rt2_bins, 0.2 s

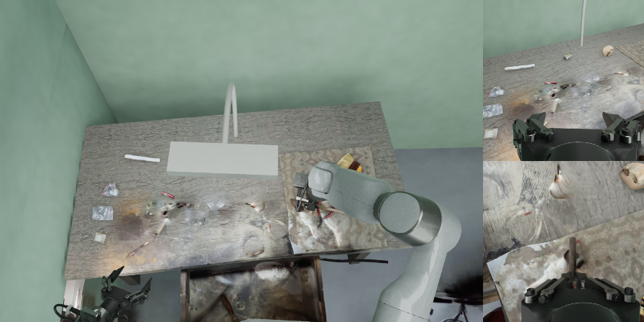R 573 -178 92, 14 4 -99, 98 -17 13, 8. L 291 324 221, 77 -24 -59, -29 -96 1, 89. Camera 65 9 1406, 45 3 -89, 5 -100 -1

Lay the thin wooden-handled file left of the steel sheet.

0 119 163 120 138 128 160 255 128 128 128 128 128 128 0
